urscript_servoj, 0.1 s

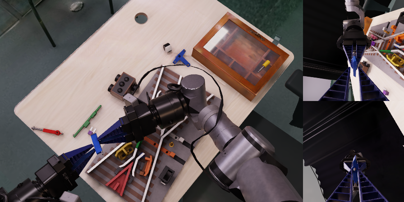R joints -44 -22 14 -27 -126 90 -94, 402 -32 175, 13 99 1, -44 7 -90, 13. L joints -22 38 -28 -86 126 47 -108, 387 3 185, 20 -97 -16, -43 6 -90, 19. Camera 169 -56 1024, 29 -16 -94, -48 -88 0
servoj([-0.7754, -0.3773, 0.2528, -0.4676, -2.2015, 1.5732, -1.6460]) # right
rq_move(223) # right
servoj([-0.3810, 0.6639, -0.4961, -1.5072, 2.1942, 0.8249, -1.8925]) # left
rq_move(208) # left

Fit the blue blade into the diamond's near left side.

rq_move(255) # right
servoj([-0.3923, 0.6494, -0.5090, -1.5026, 2.1840, 0.8110, -1.9017]) # left
rq_move(209) # left
